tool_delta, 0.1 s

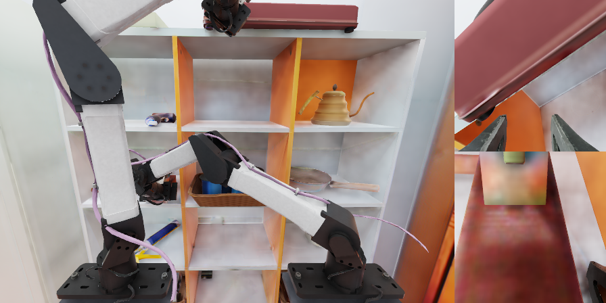R -255 353 695, 3 56 83, 100 -5 0, 87. L -6 -214 589, -2 6 100, 80 61 -2, 33. Camera 676, 0 24 97, 100 -1 0

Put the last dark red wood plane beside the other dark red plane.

R522502439499497505501 L500500500500500500501
